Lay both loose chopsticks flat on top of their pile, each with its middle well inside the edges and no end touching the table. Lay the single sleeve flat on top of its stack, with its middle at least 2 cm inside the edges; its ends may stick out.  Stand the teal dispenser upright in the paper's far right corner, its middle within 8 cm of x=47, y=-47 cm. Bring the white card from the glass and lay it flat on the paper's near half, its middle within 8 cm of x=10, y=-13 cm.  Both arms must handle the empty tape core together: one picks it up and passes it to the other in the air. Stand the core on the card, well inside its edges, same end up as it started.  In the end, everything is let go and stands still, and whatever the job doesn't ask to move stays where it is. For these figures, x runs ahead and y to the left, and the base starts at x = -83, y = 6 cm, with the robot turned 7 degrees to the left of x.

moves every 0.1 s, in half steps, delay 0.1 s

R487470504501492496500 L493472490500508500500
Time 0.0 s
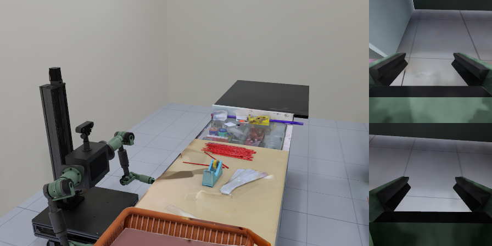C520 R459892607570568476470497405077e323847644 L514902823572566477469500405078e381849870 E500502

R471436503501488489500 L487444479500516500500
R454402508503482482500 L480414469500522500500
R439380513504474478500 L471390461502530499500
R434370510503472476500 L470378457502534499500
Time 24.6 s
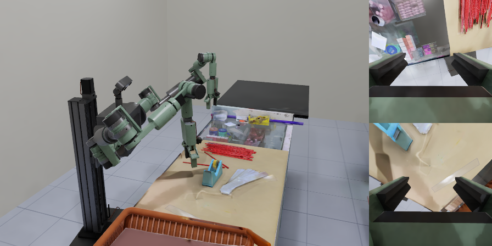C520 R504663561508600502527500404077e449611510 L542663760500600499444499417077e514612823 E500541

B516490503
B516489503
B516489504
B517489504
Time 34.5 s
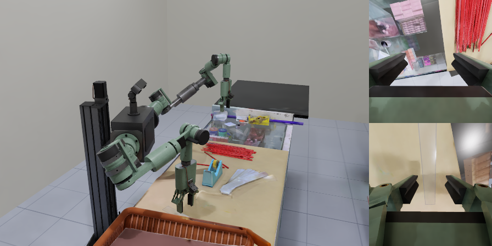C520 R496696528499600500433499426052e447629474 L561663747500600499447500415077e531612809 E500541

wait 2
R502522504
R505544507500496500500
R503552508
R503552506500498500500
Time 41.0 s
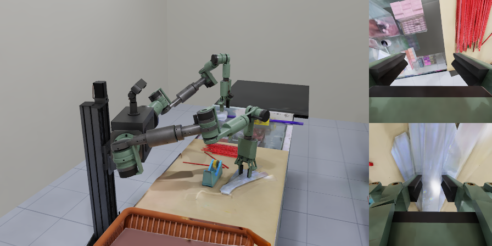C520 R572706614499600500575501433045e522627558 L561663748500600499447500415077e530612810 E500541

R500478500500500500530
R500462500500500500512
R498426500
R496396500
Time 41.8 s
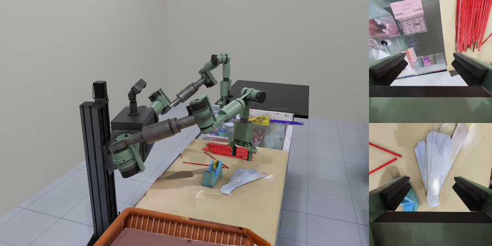C520 R558682615500600499582499442075e516614555 L561663748500600499447500415077e530612810 E500541

R378492505500470500500
R380496505500472500500
R412498503502478500500
R444498501502486500500
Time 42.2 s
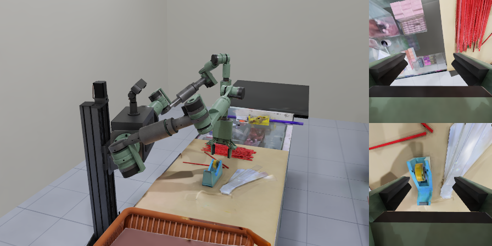C520 R537681616499600499590500457075e513611547 L561663748500600499447500415077e530612810 E500541

R474498501500494500500
R492498501
hold
hold
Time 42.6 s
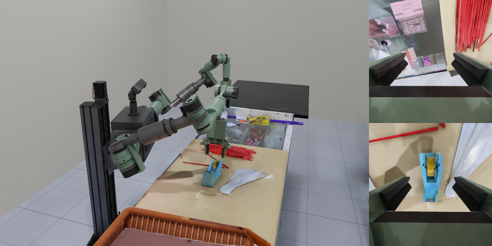C520 R534681615499600499591500459075e512611543 L561663748500600499447500415077e530612810 E500541

hold
R494522483
R486544467
R489556477
R497564488
R499566494
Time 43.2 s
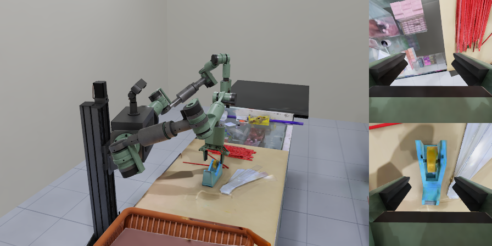C520 R532691612500600500591500459075e513615538 L561663748500600499447500415077e530612810 E500541

R500568498
R500554500
R500536498
R500516500
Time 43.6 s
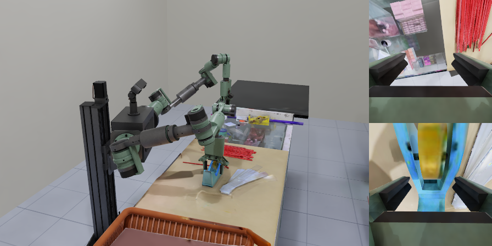C520 R532703611500600499591500459075e515620537 L561663748500600499447500415077e530612810 E500541

hold
hold
hold
R500500500500500500460
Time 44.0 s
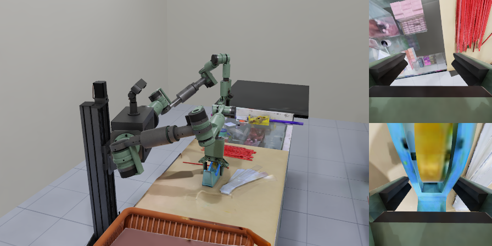C520 R532703611500600499591500459075e515620537 L561663748500600499447500415077e530612810 E500541

R500500498500500500460
R500500500500500500460
R500500500500500500460
R500500500500500500460
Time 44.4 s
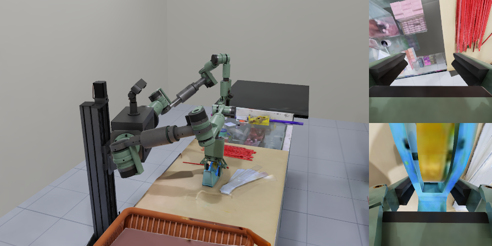C520 R532703611500600499591500459058e515620537 L561663748500600499447500415077e530612810 E500541

R500500500500500500460
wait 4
R500470500
R500440498
R505440463
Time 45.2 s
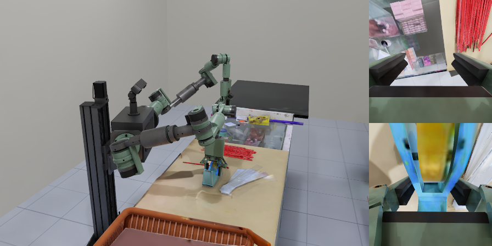C520 R532699611500600499591500459058e513619534 L561663748500600499447500415077e530612810 E500541

R513450424
R519474389
R521494375
R521500362
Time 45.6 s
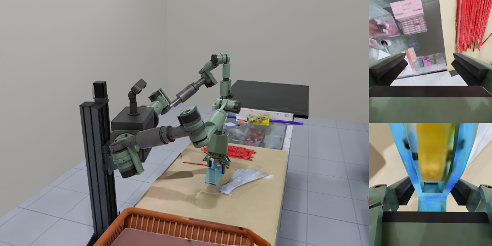C520 R535692586500600500592500460058e504618519 L561663748500600499447500415077e530612810 E500541

R520498367
R520498367
R522500364
R522500366
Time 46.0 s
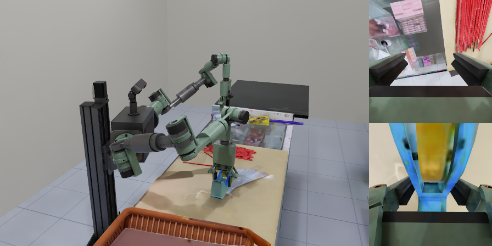C520 R539692561499600500592501460058e494621503 L561663748500600499447500415077e530612810 E500541

R520498367
R520500367
R520500367
R517504381
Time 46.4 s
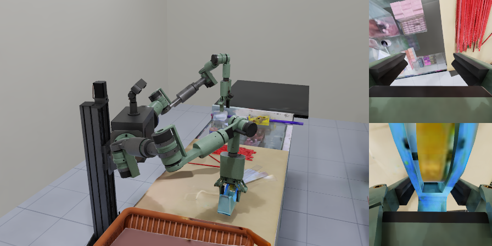C520 R544692532499600499592500460058e483624491 L561663748500600499447500415077e530612810 E500541

R515510391
R508528435
R503546473
R501544492
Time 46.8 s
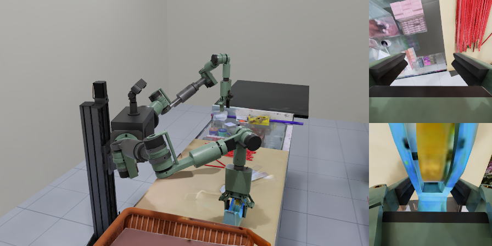C520 R545698516499600499591500458058e477627487 L561663747500600499447500415077e531612810 E500541

R500534498
R500518500
R500504500
hold
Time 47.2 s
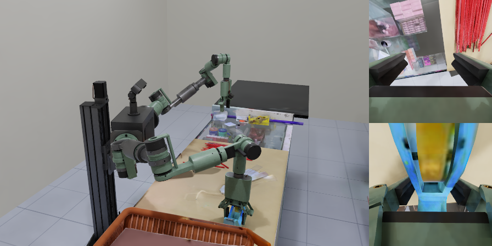C520 R545703516499600499591501459058e477629486 L561663747500600499447500415077e531612809 E500541

hold
R500504500
R500506500
R500506500
R500506500
R500508500
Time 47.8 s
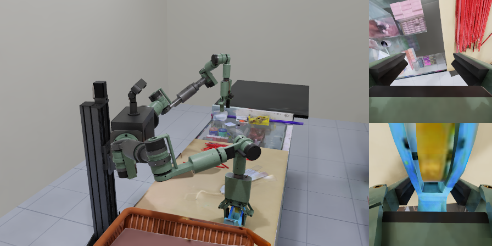C520 R545703516499600499591501459058e476629485 L561663747500600499447500415077e531612809 E500541

R500508500
R500500500
R500500500
hold
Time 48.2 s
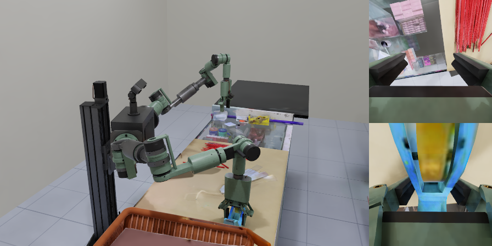C520 R545703516500600500591500459058e476629485 L561663747500600499447500415077e531612809 E500541

R500498500
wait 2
R500496500500500500518 L492512471500506500460
R500494500500500500518 L486524439500510500460
R500472500500500500517 L477540402502518502460
R500448500500500500509 L472548378502522502478
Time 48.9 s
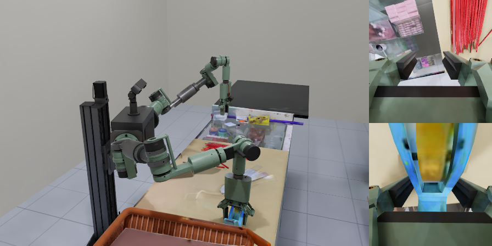C520 R545700516499600499591501458073e477627486 L558669732500600500439500420026e535611799 E500541

R500412502 L470552373500524500500
R500382502 L470554371500524500500
R491386521 L470554371500524500500
R483398542 L470554369500524500500
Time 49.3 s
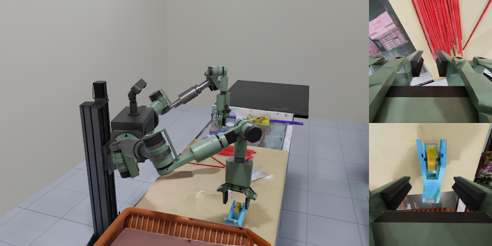C520 R544681517499600500591501458074e479622489 L552679708500600499428499431025e539611781 E500541

R468426568 L470554371502524500500
R457446592 L468554369502524500500
R465468573 L468552375500522500500
R476480549 L468552375500524500500
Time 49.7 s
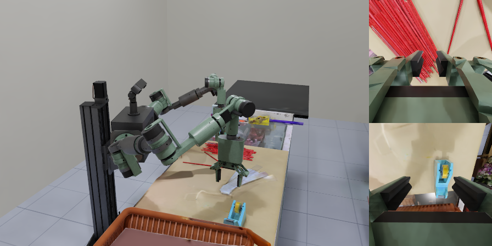C520 R537668534500600500591500459074e481617493 L546690680500600500417500445025e541614757 E500541

R487490526 L478538408500518502500
R497496506 L484528435502512502500
L492514471
L497504494
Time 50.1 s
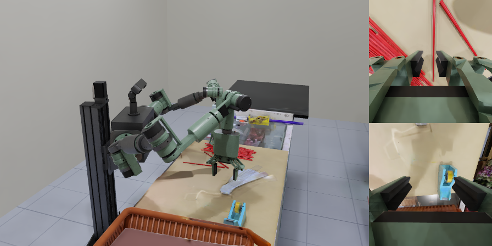C520 R535667536500600500591500459074e481616495 L542696664499600500411500454025e540617742 E500541

hold
hold
hold
L498528498498496498500
L498558498498492498500
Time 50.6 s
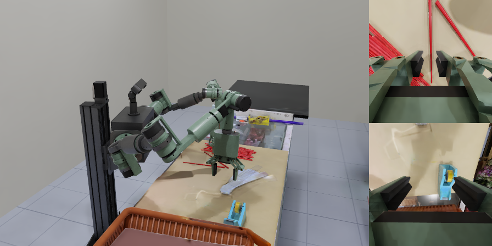C520 R535667536500600500591500459074e481616494 L542700664500600500412500452025e540619741 E500541

L498552500
L500536500
L500518500
L500504500
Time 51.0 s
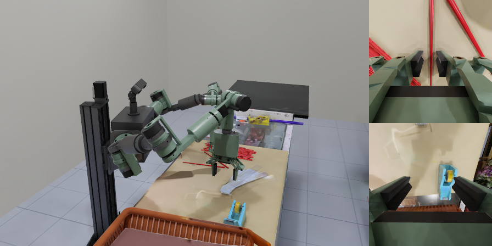C520 R535667536500600500591500459074e481616494 L542707664500600500413500451025e542622741 E500541

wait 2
L498504500
L500506500
L500508500
L500508500
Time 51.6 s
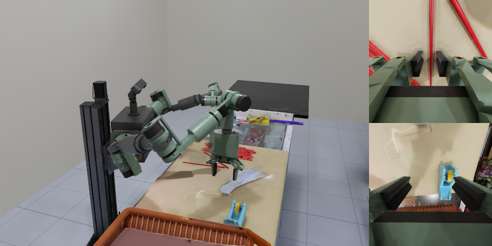C520 R535667536500600500591500459074e481616494 L542708664500600500413500451025e542623741 E500541

L500506500
L500506500
L500508500
L500500500
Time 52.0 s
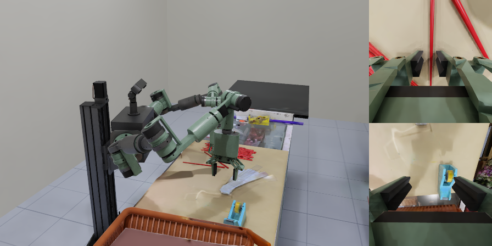C520 R535667536500600500591500459074e481616494 L542708664500600499414499450025e542623741 E500541

L500500500
L500502500
L500498500
L500496500
L498496500
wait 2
L500500500500500500476
L500500500500500500476
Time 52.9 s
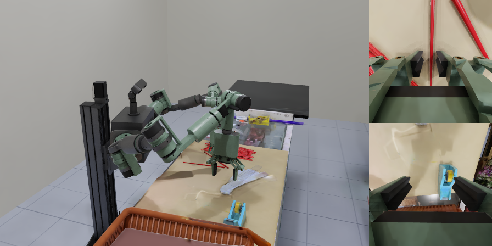C520 R535667536500600500591500459074e481616494 L542708665500600500413500450016e542623742 E500541

L500500500500500500486
hold
hold
hold
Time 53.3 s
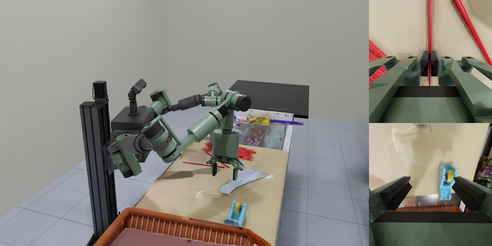C520 R535667536500600500591500459074e481616494 L542707665500600500413500450004e542621742 E500541

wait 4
L500466502
L500434502
L533438534500472500497
L565454568500446500497
L588478590498432500497
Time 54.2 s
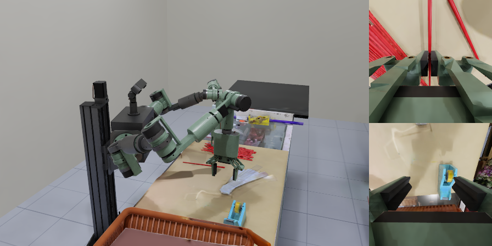C520 R535667536500600500591500459074e481615494 L548697672500600500425500434004e541618748 E500541

L596498601498422500497
L572516575500444500497
L540532543500470502497
L517540520500486502497
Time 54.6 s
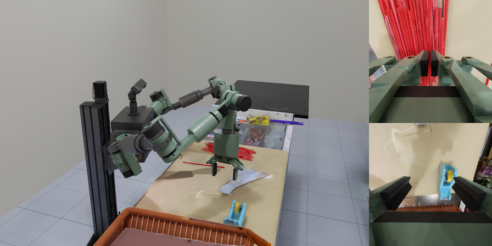C520 R535667537500600500591500459074e482615495 L564700688499600499460499408004e544619762 E500541

L505540505
L500524500
L500506500
hold
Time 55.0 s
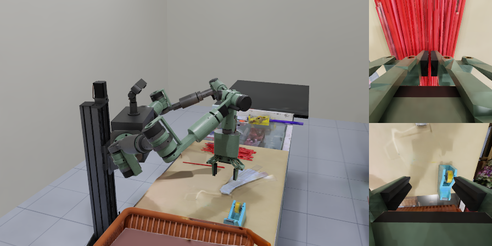C520 R535667537500600500591500459074e482615495 L564705689499600500461499408004e545621763 E500541

hold
L500498500500500500523
L500496500500500500523
L500478500500500500519
L500462500500500500505
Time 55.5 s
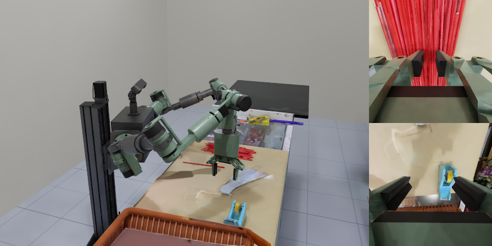C520 R535667537500600500591500459074e482615495 L564703689499600500461500408026e544620762 E500541

L475458475
L450460452500498500500
L427478429500496500500
L411498412500494498500
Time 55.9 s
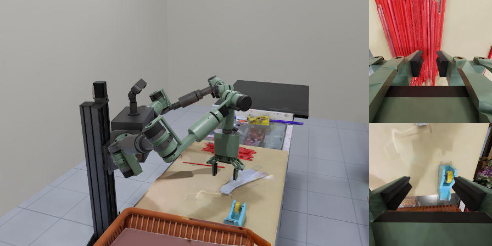C520 R536667537500600500591500459074e482615495 L555695680499600500464500407026e541615754 E500541

L402504407500496498500
L402504407500496500500
L406504411500496500500
L407506413500496500500
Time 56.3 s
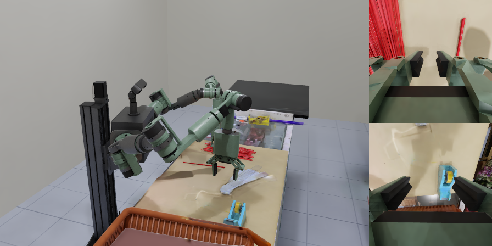C520 R536667537500600500591500459074e482615495 L534696660500600500468500405026e535612738 E500541

L429504434
L454502457500498500500
L479500478
L495500495
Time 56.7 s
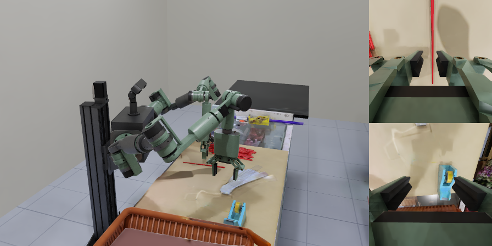C520 R536667537500600500591500459074e482615495 L523697650499600500470499405026e529611727 E500541

hold
hold
L500532498
L499562494500496500500
L500556496
